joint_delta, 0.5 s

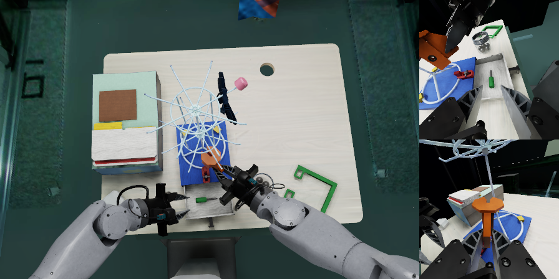R joints -87 -45 25 -81 44 -23 4, 314 -67 123, 63 67 -39, 65 -73 -20, 10. L joints 101 -55 -51 -88 21 -9 -33, 221 28 78, 18 -72 -67, -97 0 -25, 34. Camera 149 -38 1163, 23 -1 -97, -5 -100 0

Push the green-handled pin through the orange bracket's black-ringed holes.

R500489496509444485447490 L476480498519472547452501
